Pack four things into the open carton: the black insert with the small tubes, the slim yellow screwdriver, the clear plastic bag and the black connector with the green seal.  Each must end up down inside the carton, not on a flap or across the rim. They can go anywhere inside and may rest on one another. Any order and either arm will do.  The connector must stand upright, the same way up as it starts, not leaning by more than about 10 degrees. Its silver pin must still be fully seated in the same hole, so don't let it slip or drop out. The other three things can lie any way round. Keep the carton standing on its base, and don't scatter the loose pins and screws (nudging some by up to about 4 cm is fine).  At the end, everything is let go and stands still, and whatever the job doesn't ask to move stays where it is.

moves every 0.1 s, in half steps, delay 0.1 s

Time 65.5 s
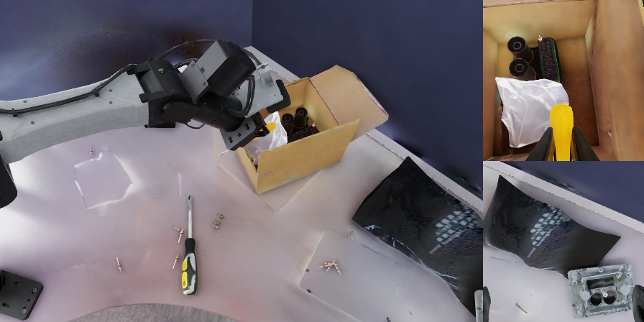C561 R602631298515589543595499469098 L510666357561576521533500406013

L513484507504502492490
L513484507504500492490
L511484507502500493490
L512484505502500493490
L512486505502500493490
L510484505502500493490
L511484507502500493490
L530474510498504488490
L550464512492508481490
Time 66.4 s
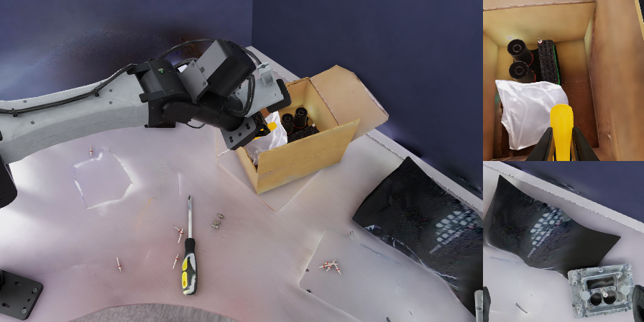C561 R602631298515589543595499469098 L511665358562576521533500405013

L567458515487512477490
L571462512482514476490
L571476507478516477490
L569490500476518478490
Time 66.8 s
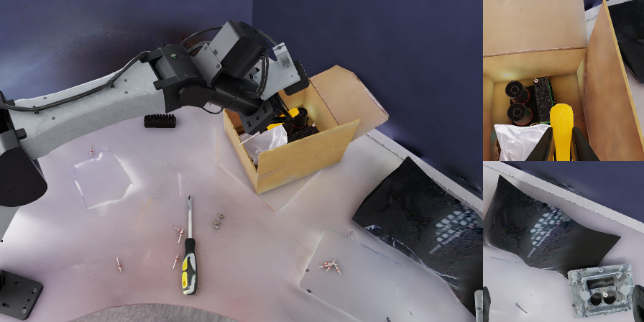C561 R602631298515589543595499469098 L523659362572567514527492404013

L559514494475520480490
L550532491474522483490
L538550488476520489490
L532558490478516490490
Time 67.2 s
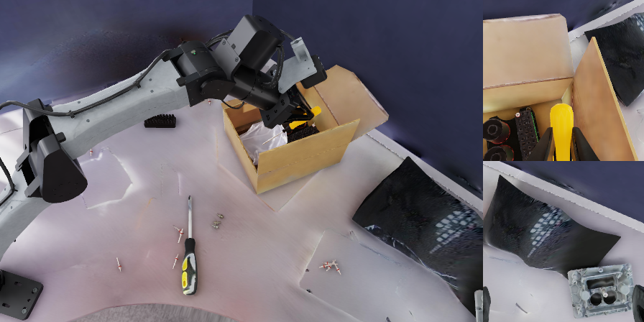C561 R602631298515589543595499469098 L532664363579562501517480403013

L526564490482512495490
L525560492487508493490
L521562493491504497490
L517562495491502499490
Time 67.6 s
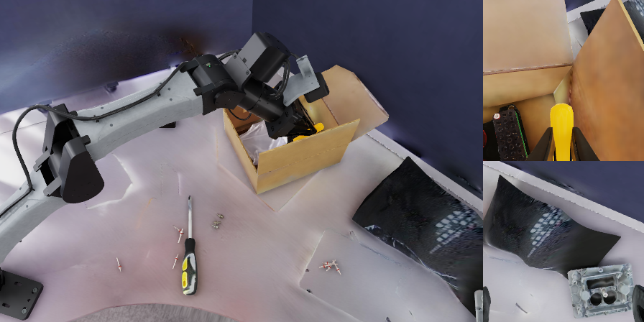C561 R602631298515589543595499469098 L534676362577563493514473405013

L515562495492500500490
L513568494491498505490
L510562493493500504490
L510552493
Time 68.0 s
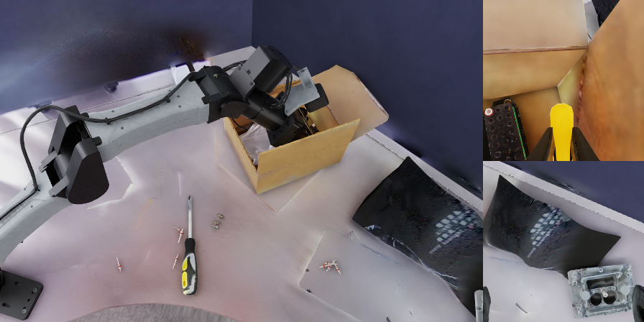C561 R602631298515589543595499469098 L535685362575565492516470406013

L510528493
L510512493
L510506493499500496514
L508504493499500496512
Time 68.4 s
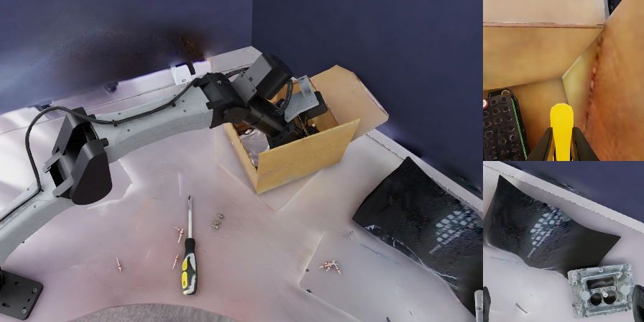C561 R602631298515589543595499469098 L535688362575566492516470406015

L508504493499500496510
L506502492
L506496492
L506494492
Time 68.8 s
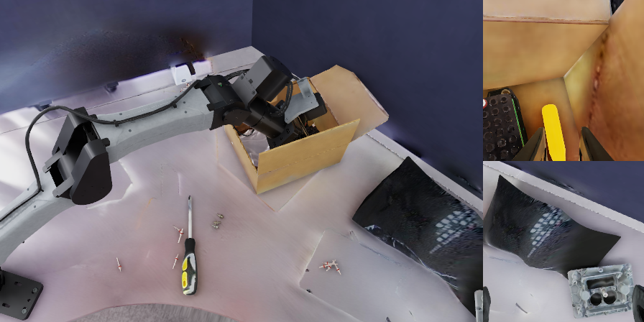C561 R602631298515589543595499469098 L535690362575566492516470406025

L508488493
L506486494
L506468492
L504450492
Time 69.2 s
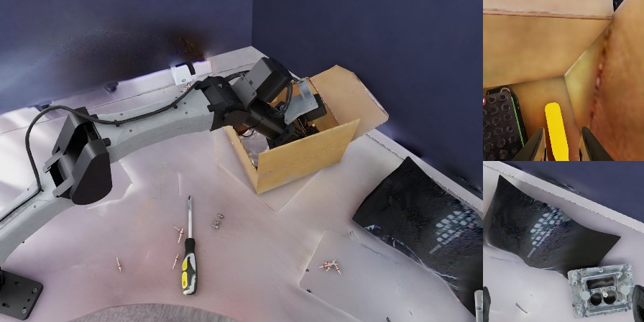C561 R602631298515589543595499469098 L535690362575566492516470406025

L495432497
L487420506500502494500
L464430513501504497500
L446428523
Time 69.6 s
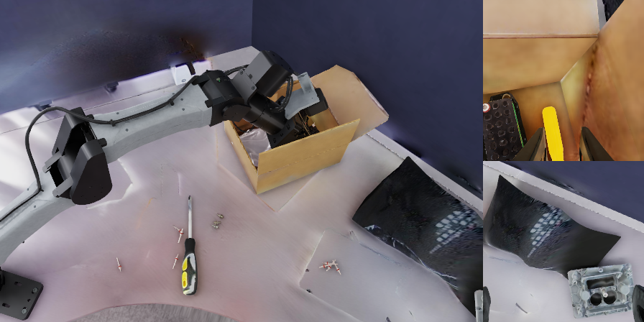C561 R602631298515589543595499469098 L534686362575566491516469406025

L426418525506506500500
L417406517508508500500
L426406506510510497500
L427414495510512499500
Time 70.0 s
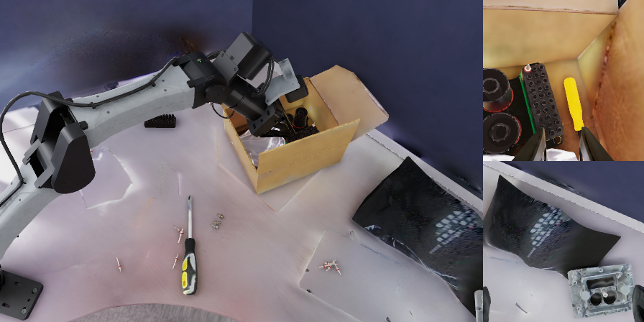C561 R602631298515589543595499469098 L522680368572569492518471406025

L424428492509512501500
L415438491508512506500
L408444495509512508500
L403446499509512508500
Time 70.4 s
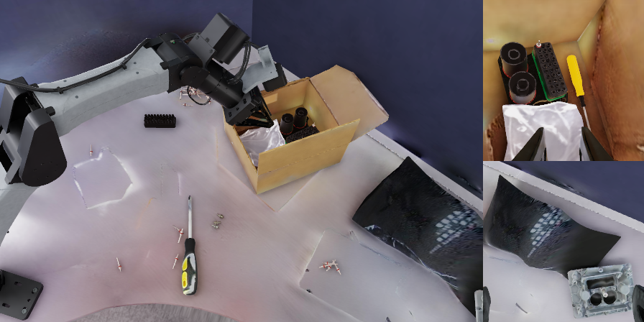C561 R602631298515589543595499469098 L510674369569572492515475404025

L406450495509512508500
L406460495509512510506
L406470495510514512506
L413476496509512510500
